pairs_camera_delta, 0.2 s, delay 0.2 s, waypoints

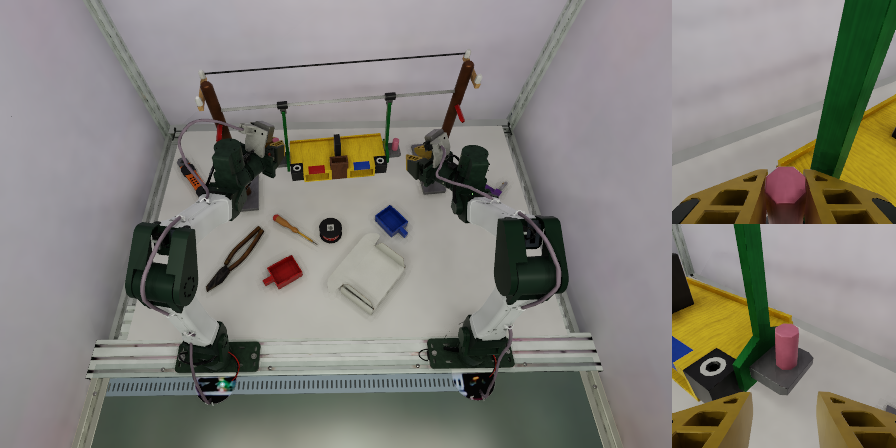R 204 -181 977, -63 -54 56, 76 -57 31, 30. L -154 -209 964, 48 -64 60, 87 42 -26, 17. Camera 950, -1 -50 -87

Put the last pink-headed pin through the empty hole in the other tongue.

R: rotation rx=+0.1 ry=+0.0 rz=+0.1 grip=+1 | L: position x=+0 y=+4 z=+6 rotation rx=-0.4 ry=+0.1 rz=+0.0 grip=-17
